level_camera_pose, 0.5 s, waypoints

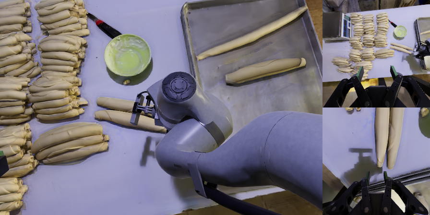R 36 942 235, 0 100 0, 18 1 98, 50. L -345 611 95, -8 87 49, 99 1 15, 88. Camera 1014, 0 95 31, 100 0 0
R509736309500600500518501598050 L414653274492587549599501515088

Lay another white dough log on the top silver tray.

R508738311500600500519500598050
